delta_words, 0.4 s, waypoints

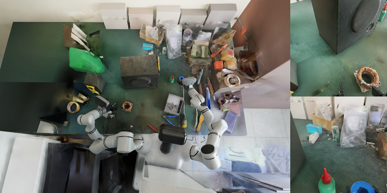R 291 1336 546, -18 64 74, 97 0 24, 48. L -250 1250 304, 33 82 47, 83 -1 -55, 64. Camera 1403, -1 96 28, 100 1 0

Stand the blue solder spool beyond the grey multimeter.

R left 2 down 28 tipaway 0 close 16
